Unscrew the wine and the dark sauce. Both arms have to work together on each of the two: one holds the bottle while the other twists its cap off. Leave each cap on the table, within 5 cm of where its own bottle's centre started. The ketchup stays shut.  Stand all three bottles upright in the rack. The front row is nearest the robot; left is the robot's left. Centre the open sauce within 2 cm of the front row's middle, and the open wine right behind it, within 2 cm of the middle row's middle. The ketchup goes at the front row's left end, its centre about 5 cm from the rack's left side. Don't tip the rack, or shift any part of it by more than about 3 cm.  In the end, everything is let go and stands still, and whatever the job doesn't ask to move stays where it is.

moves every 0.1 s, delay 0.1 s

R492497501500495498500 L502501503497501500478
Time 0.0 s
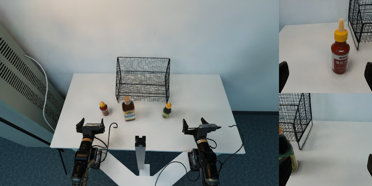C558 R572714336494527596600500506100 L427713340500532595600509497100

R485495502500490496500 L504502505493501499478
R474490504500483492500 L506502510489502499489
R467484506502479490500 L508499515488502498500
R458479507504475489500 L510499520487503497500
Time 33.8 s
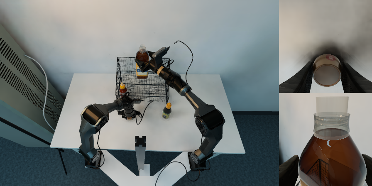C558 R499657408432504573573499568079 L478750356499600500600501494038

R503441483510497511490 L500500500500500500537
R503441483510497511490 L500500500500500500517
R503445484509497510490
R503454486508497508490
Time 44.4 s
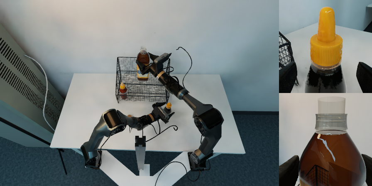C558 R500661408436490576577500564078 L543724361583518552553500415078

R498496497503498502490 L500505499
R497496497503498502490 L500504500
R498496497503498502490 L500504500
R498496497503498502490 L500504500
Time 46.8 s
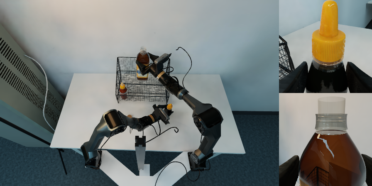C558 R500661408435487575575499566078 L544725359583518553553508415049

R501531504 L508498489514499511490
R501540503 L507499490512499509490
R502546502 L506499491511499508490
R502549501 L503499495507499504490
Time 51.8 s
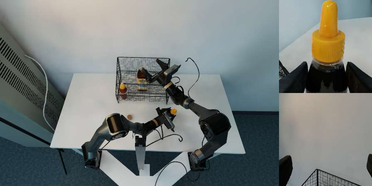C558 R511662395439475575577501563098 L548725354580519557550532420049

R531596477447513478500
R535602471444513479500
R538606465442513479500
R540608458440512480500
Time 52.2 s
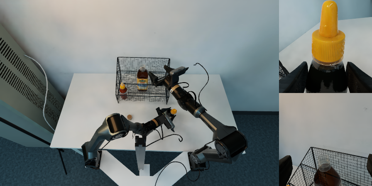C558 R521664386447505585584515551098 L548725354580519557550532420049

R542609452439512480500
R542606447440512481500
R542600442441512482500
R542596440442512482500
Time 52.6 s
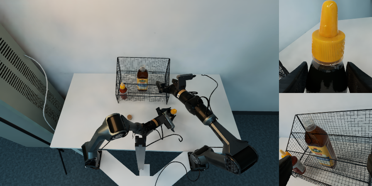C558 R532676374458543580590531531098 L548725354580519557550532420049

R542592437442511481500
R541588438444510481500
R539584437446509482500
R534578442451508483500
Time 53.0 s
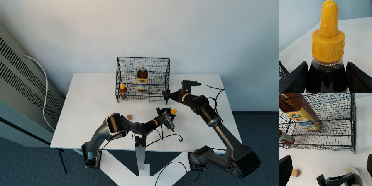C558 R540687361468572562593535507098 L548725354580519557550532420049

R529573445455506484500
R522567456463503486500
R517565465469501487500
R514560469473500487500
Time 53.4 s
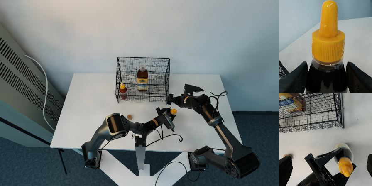C558 R545694354473583548594534494098 L548725354580519557550532420049

R514557469474499487500
R514554470475499487500
R515553470475499487500
R515553470475498487500
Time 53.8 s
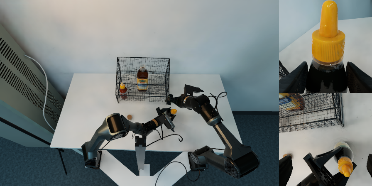C558 R545695354473584547594534492098 L548725354580519557550532420049

R515553469475498487500
R514553469475498487500
R514553469475498487500
R514553469475498487500
R514553469475498487500
R514553469475498487500
R514546470477498488500
R513532474482498490500
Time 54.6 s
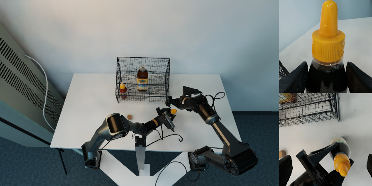C558 R545702352476589540595530489098 L548725354580519557550532420049

R510519480487498493500
R509513483490499494500
R508513484490499495500
R508512484491499495500
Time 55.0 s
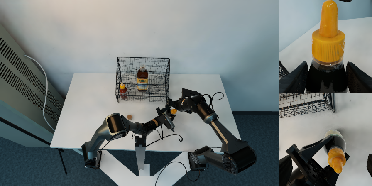C558 R546705350478591535596527488098 L548725354580519557550532420049

R508512484491499495500
R508512483491499495500
R508512484490499495500
R508512484491499495500
R508512484491499495500
R508512484491499495500
R508514484491499495467
R508517485490499495467
R506520488491499495480
R504522491492499496500
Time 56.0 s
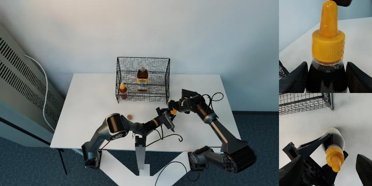C558 R546707349479592533596526488068 L548725354580519557550532420049

R502523494494499496500
R501522497496499497500
R501519497496499497500
R502517495495499497500
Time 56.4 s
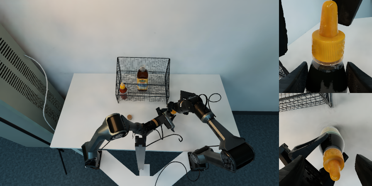C558 R546712350480593531596525487066 L548725354580519557550532420049

R503513493495499497500
R504510492495499497500
R504508491495499497500
R504507491495499497500
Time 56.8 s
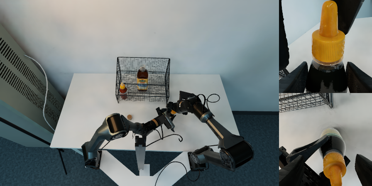C558 R546714351480593532596525487066 L548725354580519557550532420049

R504507491495499497500
R504508491495499497500
R504507490495499497500
R505507490494499497500
R505507490494499497500
R505507490495499497500
R505509488494499496483
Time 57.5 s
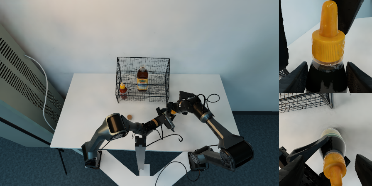C558 R545714351480593532596525488066 L548725354580519557550532420049

R505509487493499496483
R506509487492499496492
R507510487492499495500
R507509487492499495500
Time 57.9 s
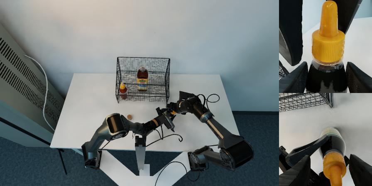C558 R546714351480593531596525488050 L548725354580519557550532420049

R506508487493499496500
R506507488493499496500
R506507488494499496500
R506507488494499496500
R506507488494499496500
R506507488494500496500
R506507488494500496500
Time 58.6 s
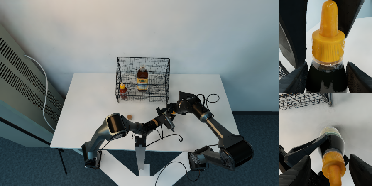C558 R546715350481593530596524488050 L548725354580519557550532420049

R505506490494500497500
R505505491495500497500
R505505492495500498500
R504505492495500498500
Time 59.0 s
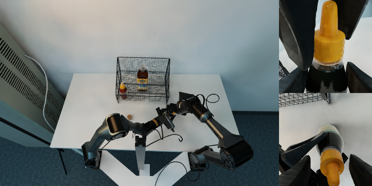C558 R546715350481594529597523488050 L548725354580519557550532420048

R504505492495500498500
R504505492495500498460
R504505492495500498460
R503505492495500498464
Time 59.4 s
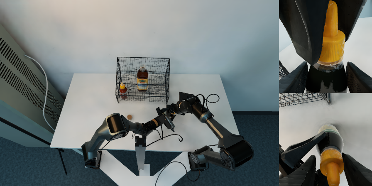C558 R546715350482594529597523488033 L548725354580519557550532420049

R503505492495500498470
R503505492495500498470
R503504492495500498470
R503505492497493496490
R503505492498487494490
R503504492501472490490
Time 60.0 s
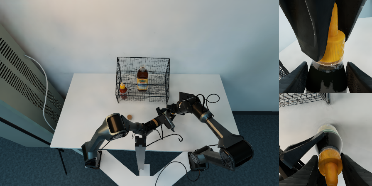C558 R546715350482594529597522489030 L548725354580519557550532420049

R503505492503459486490
R503505492506445482490
R503505492508438480490
R504504492509434479490
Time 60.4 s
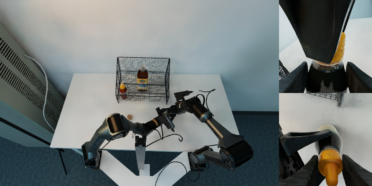C558 R546715350482594528594508532030 L548725354580518558551532420049

R504503492509433479490
R504502492509433479490
R505501492509434479490
R505500492509435480490
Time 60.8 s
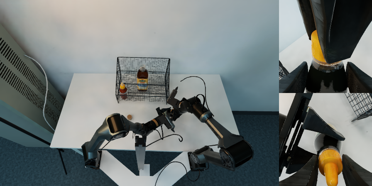C558 R546715349483595528546483587030 L548725354580518558550532420049

R506500492509434479490
R506502492509434479490
R506504493509434478490
R507498492505455485490
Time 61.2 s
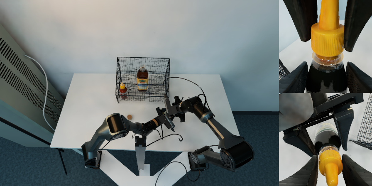C558 R546714349483594528472468590030 L548725355580518558551531420048

R507493491501477491490
R508490491497493496490
R507487492497499498490
R507490493497500498490
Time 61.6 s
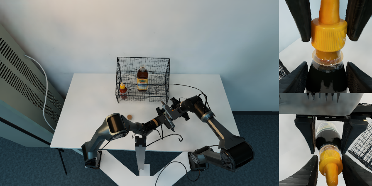C558 R547712349483595527444468576030 L548725355580518558551532420048

R506494493
R505496494
R504497494
R504497494
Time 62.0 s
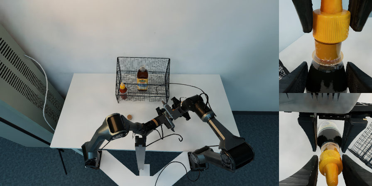C558 R547711348484595526444469577030 L548725355580519558551532420048

R504497494
R504497495
R504497494
R503498496
R503498497
R503498497
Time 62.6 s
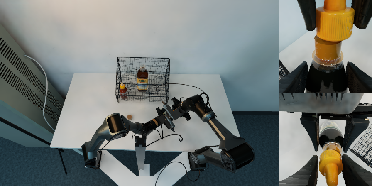C558 R548711347484596525443470577030 L548725355580519558551532420048

R503498497
R502498497 L497501504495500497490
R502498497 L495500508491501494490
R502498497 L494493513486501489490
R502499497 L493487517483501485490
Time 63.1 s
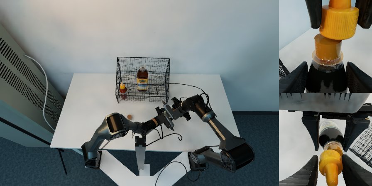C558 R548710348484595526444470577030 L547725355581519556551526418048

R502499496 L493478517484501485490
R502499497 L495469515486502485490
R502499498 L482468506492503489490
R501499498 L469472499497503493490
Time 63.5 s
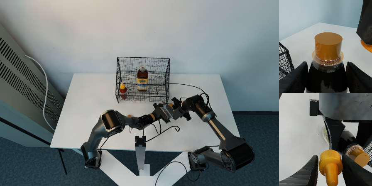C558 R548711347485596525443471577030 L544720361583519552552505415048

R501499498 L456472495500500496490
R501499498 L450469494501497497490
R501499498 L451458500501492496490
R501498498 L453450507500488495490
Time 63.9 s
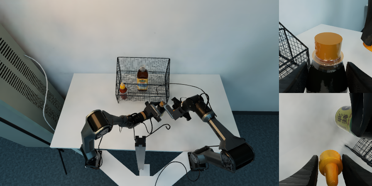C558 R548711347485596525443471577030 L530712359583519552553502415048

R500506502497499499490 L456447517499483495490
R498514505495499497490 L457447524499480496490
R495526510492498495490 L460450533499478497490
R492534513490497493490 L463452538499478497490
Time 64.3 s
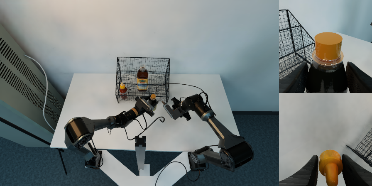C558 R548713348486597521443475578030 L516696364574517565566500425048

R489540516490494492490 L469457545500478497490
R486543517491491492490 L473463549501479498490
R485546516492489492490 L478476551501479498490
R485547515493488492490 L482486551500480499490
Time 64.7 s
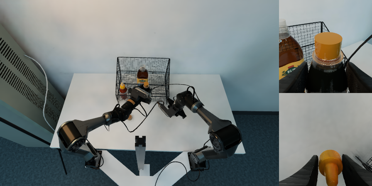C558 R546725352494599509436489576030 L506684378557517581582500443048

R487545513495489493490 L487503546499481499490
R488544512496489494490 L489511542500481499490
R492539508498493496490 L493521529501483499490
R495536505499496498490 L495527518502485499490
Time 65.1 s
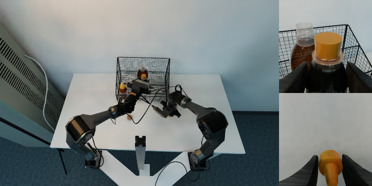C558 R542739356501600501428500569030 L503687391539519590592500460048

R497528502 L498530510502491498490
R500523499 L502533505502496498490
R501516497 L503535502502499497490
R501511496 L504536501502500498490
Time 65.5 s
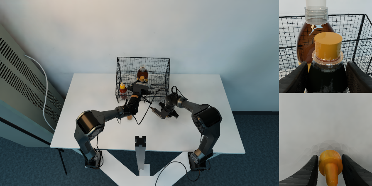C558 R541746358501600502427499568030 L501698395530520593595500470048

R501508496 L504529501503500498490
R502508495 L504523501503501498490
R502508495 L504516501503501498490
R502507495 L504512501503500498490
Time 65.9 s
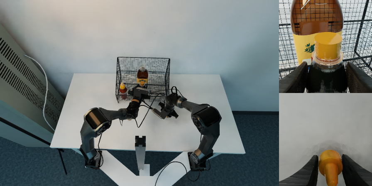C558 R541747358501600503427499568030 L501710394530520593595499469048

R502507495 L502514500500500500490
R502507495 L501518499498501501490
R502507495 L501513499
R502507495 L501508500
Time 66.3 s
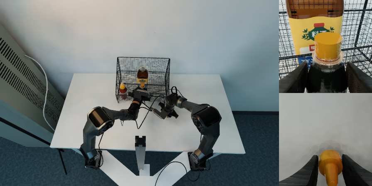C558 R541747358501600503427499568030 L502714394531521593595499469048

R502507495 L502504500
R501506496 L501504500
R500504497 L501504500
R500502499 L501504500
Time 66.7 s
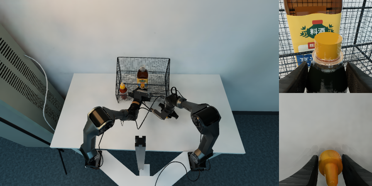C558 R541748357502600501426500568030 L502715394531522593595500468048

L501504500
L501504500
L501504500
L501504500
L500504501
L500504501
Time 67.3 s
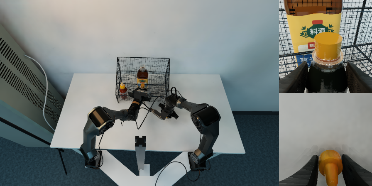C558 R541749357502600501426501568030 L502715394531521593595499468048

L500504500
L500503500
L500503500
L500504500
L500504500
L500503500
L500504500
L501504499
L501504499
L500503500
L499504500
L500504500
L500503500
R500500500500500500526 L500504500499499501522
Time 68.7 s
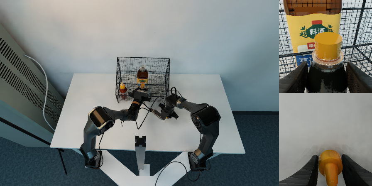C558 R541749357502600501426501567030 L502715394532521593595499468048

R500500500500500500526 L500504500499499501522
R500500500500500500522 L499503500499500501518
L500505500
L500505500
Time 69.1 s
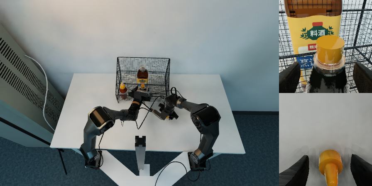C558 R541749357502600501426501567054 L502714394531520593595499468069

L500505500
L500505500
R500495499 L500505500
R500490499 L500506499
R500479498 L500502496
R500468498500500500500 L499499494
R508458501502498501500 L495493485
R516453504505497501500 L493490477498501501500
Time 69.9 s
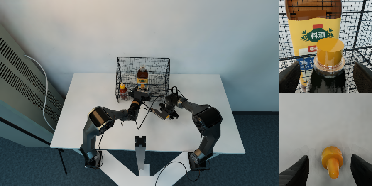C558 R542744356502600500426501567054 L502713393532519593595499468069

R524456506506501502500 L490489468
R529460508507507502500 L488488464
R529467509506512502500 L488490465
R527473508505515502500 L488492468
